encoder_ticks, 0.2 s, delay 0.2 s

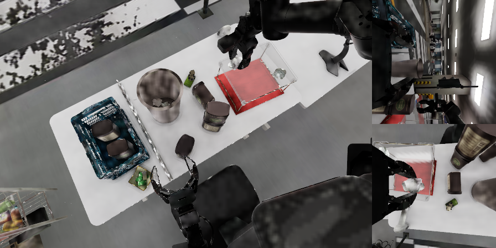R joints 71 -141 -36 -69 -41 12 54, 537 -377 186, -1 0 -100, 100 -2 -1, 49. L joints 51 12 -15 -131 -9 -18 9, 317 106 293, 97 -23 5, -22 -97 -5, 97. Camera 208 104 956, 25 -16 -95, -54 -84 0
2861,447,1640,1260,1579,2187,2657,49,2631,2190,1873,563,1941,1844,2148,97

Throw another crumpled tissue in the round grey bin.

2837,425,1607,1243,1538,2207,2682,6,2631,2190,1873,563,1941,1844,2148,97
